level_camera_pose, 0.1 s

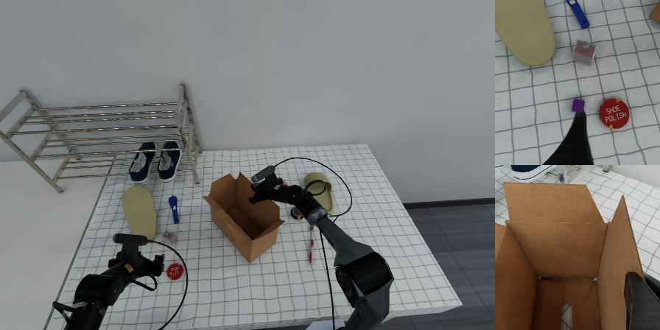R 31 704 529, -57 58 59, 75 6 66, 3. L -288 716 276, 5 79 61, 100 1 -9, 78. Camera 926, 1 74 67, 100 -1 0
R508676382443558559575506566003 L428679319505579561600501491078

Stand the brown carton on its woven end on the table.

R509677383433556549571529564000
